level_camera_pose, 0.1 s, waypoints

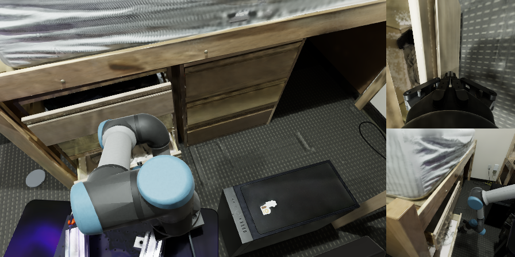R -306 1339 597, -14 89 43, 28 45 -85, 1. Camera 1514, -1 83 56, 100 1 0
R424835399486589543528545415001

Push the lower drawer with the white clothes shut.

R419834413482581556525559423000
